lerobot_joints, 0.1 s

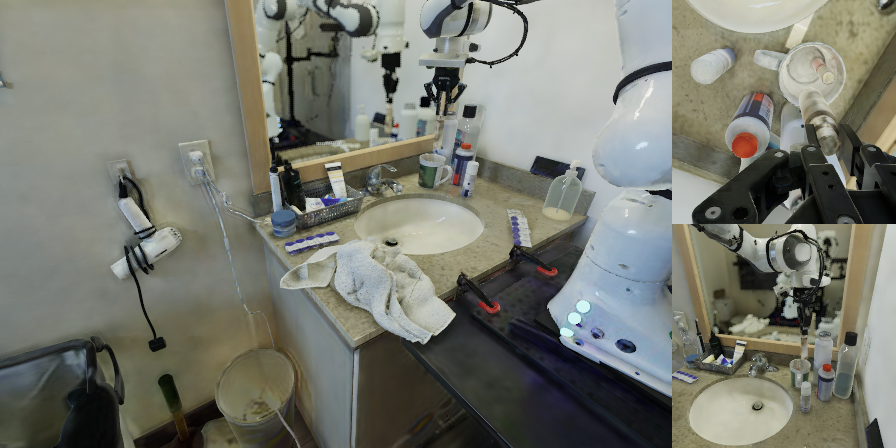R joints -16 30 -9 -82 3 113 40, 651 -284 268, 0 -5 -100, 92 40 -2, 21. Camera -104 622 498, 72 -46 -51, -54 -84 0
{"j1.pos": -15.9, "j2.pos": 30.1, "j3.pos": -9.0, "j4.pos": -81.8, "j5.pos": 2.5, "j6.pos": 113.3, "j7.pos": 40.4, "grip.pos": 24}

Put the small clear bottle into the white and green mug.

{"j1.pos": -17.8, "j2.pos": 32.4, "j3.pos": -8.2, "j4.pos": -78.0, "j5.pos": 4.7, "j6.pos": 110.6, "j7.pos": 37.5, "grip.pos": 0}
